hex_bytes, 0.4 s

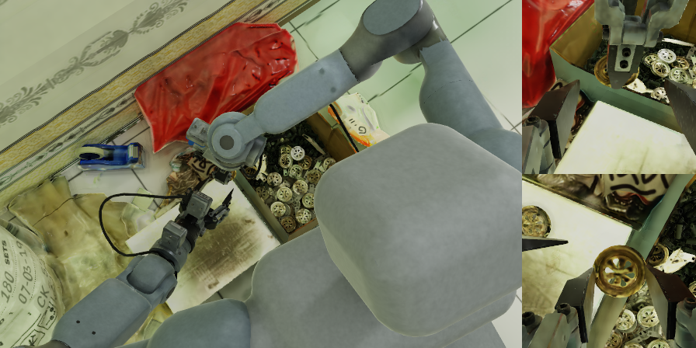R -77 1290 343, -8 100 4, 47 0 88, 37. L -94 1274 307, 41 50 76, 88 0 -47, 59. Camera 1479, 0 97 25, 100 0 0

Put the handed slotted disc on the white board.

7FF7F87FF800800800BBE7F27CD98F7C987B78F67D
